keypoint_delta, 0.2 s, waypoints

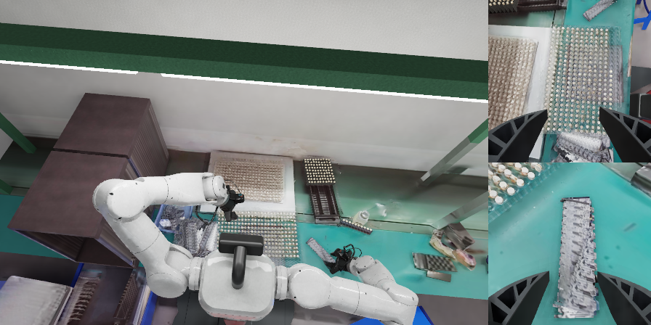R 471 1418 349, -36 84 41, 75 0 66, 52. L -4 1105 476, 36 93 10, 6 8 -99, 66. Camera 1457, 2 84 54, 100 -3 0

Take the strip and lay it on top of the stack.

R529436473498499502506497506 L501500500500500505500500496
